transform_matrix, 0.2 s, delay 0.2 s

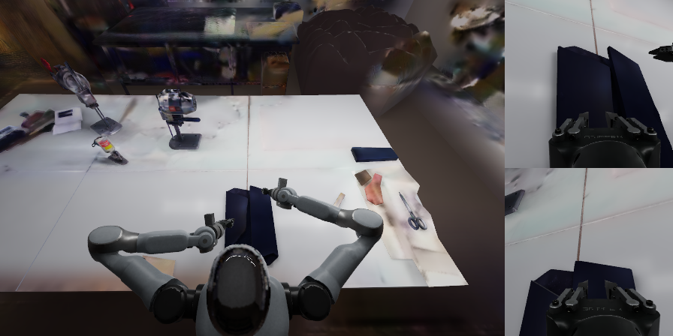R 612 -112 132, 60 31 -73, 2 -93 -38, 27. L 425 81 128, 63 -31 -71, -6 -93 35, 28. Camera -82 -27 1207, 63 -1 -77, -2 -100 0
right matrix: 0.798 0.022 0.602 0.612 -0.211 -0.926 0.312 -0.112 0.565 -0.376 -0.735 0.132; gripper: 0.027
left matrix: 0.777 -0.060 0.627 0.425 0.178 -0.934 -0.310 0.081 0.604 0.353 -0.715 0.128; gripper: 0.028

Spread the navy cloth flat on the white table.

right matrix: 0.801 0.030 0.598 0.609 -0.165 -0.949 0.269 -0.072 0.575 -0.315 -0.755 0.117
left matrix: 0.783 -0.085 0.616 0.423 0.121 -0.951 -0.286 0.048 0.609 0.298 -0.735 0.116; gripper: 0.027
